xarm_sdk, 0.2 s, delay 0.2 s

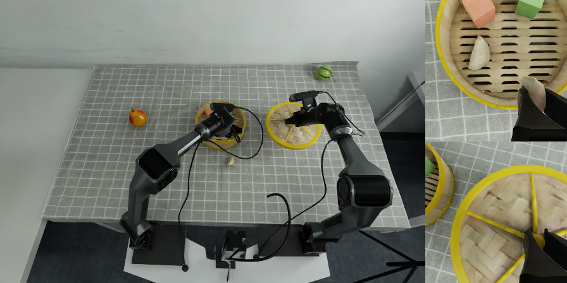R 406 -265 161, 47 13 -88, 26 -97 0, 15. L 375 16 106, 32 -3 -95, -11 -99 -1, 19. Camera -114 32 942, 47 2 -88, 3 -100 -1
right.set_servo_cartesian([406.4, -264.9, 160.5, -179.9, -28.9, 15.0])
right.set_gripper_position(124)
left.set_servo_cartesian([374.5, 15.8, 106.3, -179.4, -18.7, -6.4])
left.set_gripper_position(163)

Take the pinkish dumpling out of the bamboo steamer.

right.set_servo_cartesian([406.4, -265.0, 160.4, -180.0, -28.9, 15.1])
right.set_gripper_position(0)
left.set_servo_cartesian([317.0, 52.9, 102.4, -179.6, -19.4, -10.7])
left.set_gripper_position(51)
